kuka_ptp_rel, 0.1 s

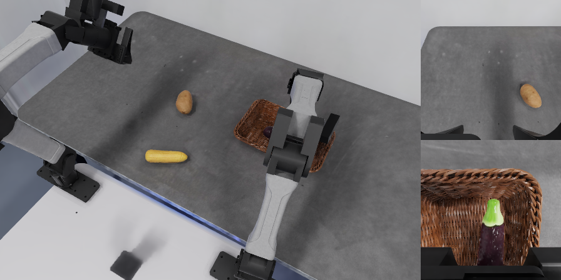R joints 9 127 109 -75 10 103, 421 -223 66, -2 -17 -98, -100 6 1, 28. L joints 0 72 73 -44 -1 1, 332 307 242, 74 1 -67, 0 -100 -2, 74. Camera -221 -313 895, 52 28 -81, 48 -88 0

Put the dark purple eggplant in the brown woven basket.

R: PTP_REL {A1 -0.07, A2 0.27, A3 -0.29, A4 0.53, A5 0.08, A6 -0.11}
R: GRIP(0.0)
